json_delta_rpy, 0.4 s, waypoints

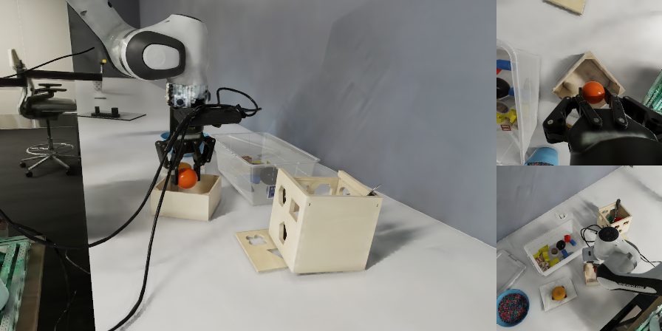R 421 91 74, -2 2 -100, -98 -19 1, 52. Camera 208 -636 356, 44 85 -31, 90 -44 5

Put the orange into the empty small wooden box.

{"arm": {"position": {"x": 5.5, "y": 3.8, "z": -28.7}, "rotation": {"roll": -1.2, "pitch": -0.9, "yaw": 0.0}, "grip": 0.14}}
